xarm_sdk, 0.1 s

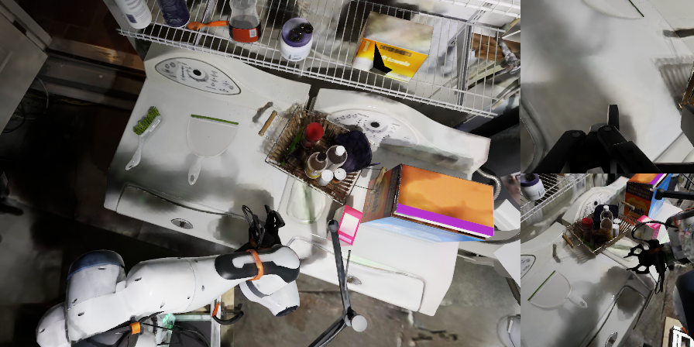R 366 -412 114, 84 21 -51, 48 -73 49, 52. Camera 259 -409 1210, 22 0 -98, -1 -100 0
arm.set_servo_cartesian([366.3, -412.1, 113.5, 136.1, -45.0, 67.6])
arm.set_gripper_position(516)

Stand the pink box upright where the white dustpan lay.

arm.set_servo_cartesian([329.5, -460.0, 99.7, 139.3, -56.3, 43.9])
